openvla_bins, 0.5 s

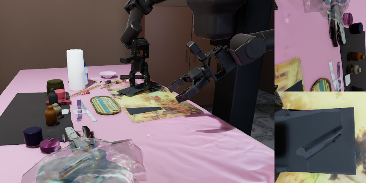R 7 -12 1357, -1 95 30, -71 -22 67, 91. L 119 23 909, -81 58 9, -11 -31 95, 108. Camera 407, 0 -95 -30

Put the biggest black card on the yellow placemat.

128 90 116 128 128 128 171 128 128 128 128 128 128 255
